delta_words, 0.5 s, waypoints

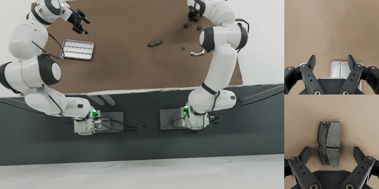R 413 1158 909, 0 100 0, 90 0 43, 88. L -368 965 686, 50 87 -3, -6 0 -100, 76. Camera 1162, -1 97 24, 100 1 0

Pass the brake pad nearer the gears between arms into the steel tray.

R up 7 near 4 tipnear 1 close 1 L right 0 tipaway 0 open 1
